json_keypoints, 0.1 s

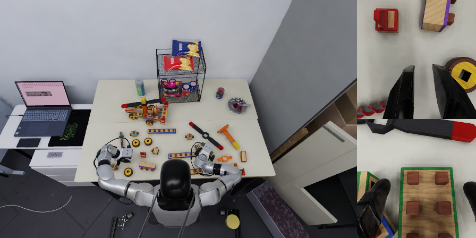R 301 -192 33, 60 -37 -71, -54 -84 -1, 76. L 244 279 59, 0 -50 -87, -100 -1 0, 19. Camera -157 8 1169, 53 -2 -85, -1 -100 2
{"right": {"points": [229.4, -146.9, 118.6, 326.7, -151.2, 33.5, 275.2, -232.4, 33.0]}, "left": {"points": [244.0, 339.4, 163.3, 224.7, 279.1, 59.5, 263.7, 279.4, 59.5]}}

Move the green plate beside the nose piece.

{"right": {"points": [236.0, -151.9, 106.5, 333.8, -156.0, 21.8, 281.8, -238.2, 21.5]}, "left": {"points": [244.1, 339.5, 163.2, 224.4, 279.2, 59.4, 263.9, 279.5, 59.3]}}
